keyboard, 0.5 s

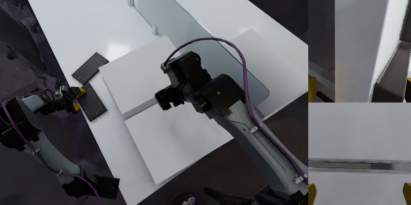R 32 525 257, -29 83 47, 86 1 51, 93. L -432 798 357, 68 52 51, 38 -85 36, 93. Camera 778, -6 93 37, 100 7 0

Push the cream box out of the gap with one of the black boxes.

R> d1 w1 L> a17 s19 q3 x1
